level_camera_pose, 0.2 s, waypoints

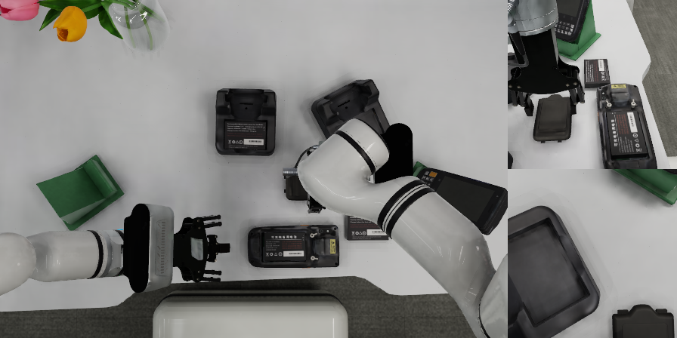R 100 846 64, 0 100 0, 1 0 -100, 60. L -45 780 -39, 71 71 0, 0 0 -100, 0. Camera 878, 0 99 10, 100 0 0
R525712266500600500501500400060 L489695240571571500500500400000

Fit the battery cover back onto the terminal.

R525713266500600500501500400061 L489695240570571500500500400000
